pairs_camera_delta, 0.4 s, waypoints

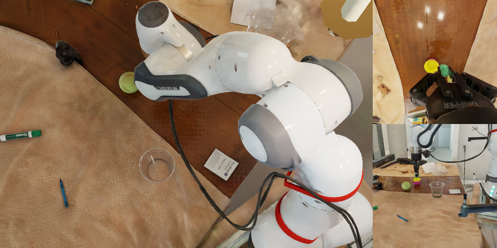R -67 -147 1392, 2 27 96, -59 78 -21, 29. Camera 1393, 0 -28 -96

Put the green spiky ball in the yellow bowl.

position x=+17 y=-36 z=+28 rotation rx=-0.7 ry=-1.1 rz=-1.7 grip=-29
